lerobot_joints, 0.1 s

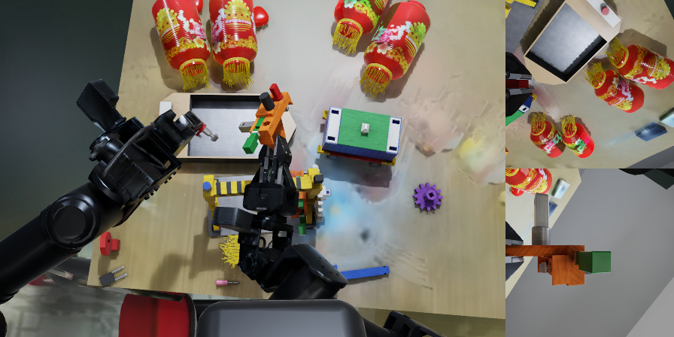R joints 1 -14 57 -122 18 47 -54, 410 -23 299, 99 -11 6, -13 -82 56, 10. L joints -22 50 -35 -134 133 -9 73, 437 124 334, 55 -33 -77, 49 -62 61, 9. Camera 155 20 1162, 24 0 -97, 0 -100 0
{"right_j1.pos": 1.0, "right_j2.pos": -13.8, "right_j3.pos": 56.8, "right_j4.pos": -121.6, "right_j5.pos": 18.0, "right_j6.pos": 46.9, "right_j7.pos": -53.9, "right_grip.pos": 10, "left_j1.pos": -22.4, "left_j2.pos": 50.3, "left_j3.pos": -34.5, "left_j4.pos": -133.9, "left_j5.pos": 133.2, "left_j6.pos": -9.2, "left_j7.pos": 73.4, "left_grip.pos": 8}

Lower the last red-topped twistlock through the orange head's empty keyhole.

{"right_j1.pos": 1.0, "right_j2.pos": -13.8, "right_j3.pos": 56.8, "right_j4.pos": -121.6, "right_j5.pos": 18.0, "right_j6.pos": 46.9, "right_j7.pos": -53.9, "right_grip.pos": 0, "left_j1.pos": -29.0, "left_j2.pos": 48.5, "left_j3.pos": -36.6, "left_j4.pos": -133.0, "left_j5.pos": 131.7, "left_j6.pos": -2.4, "left_j7.pos": 72.2, "left_grip.pos": 0}
